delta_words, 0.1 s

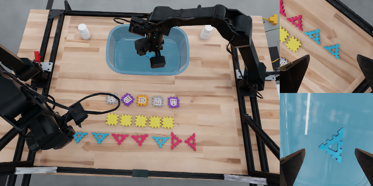R 70 744 434, 1 100 1, -13 -1 99, 79. L -239 630 70, 15 97 -20, -81 1 -58, 79. Camera 778, 0 95 32, 100 -1 0

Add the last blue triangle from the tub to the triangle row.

R right 1 down 15 away 1 ccw 1 close 25 L right 0 tipaway 0 open 1
